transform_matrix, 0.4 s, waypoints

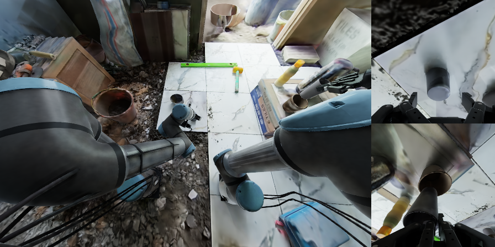R 485 -614 366, 44 27 -86, -66 75 -10, 8. L 467 -9 76, 45 -22 -87, 44 90 0, 82. Camera 80 14 758, 42 4 -91, 6 -100 -1
right matrix: -0.614 -0.656 0.439 0.485 -0.605 0.749 0.272 -0.614 -0.507 -0.098 -0.856 0.366; gripper: 0.008
left matrix: -0.778 0.442 0.445 0.467 0.383 0.897 -0.222 -0.009 -0.498 -0.002 -0.867 0.076; gripper: 0.082

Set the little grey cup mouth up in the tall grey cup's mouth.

right matrix: -0.618 -0.654 0.436 0.480 -0.636 0.742 0.212 -0.614 -0.462 -0.146 -0.875 0.314; gripper: 0.000
left matrix: -0.779 0.442 0.445 0.474 0.381 0.897 -0.223 -0.012 -0.498 -0.004 -0.867 0.061
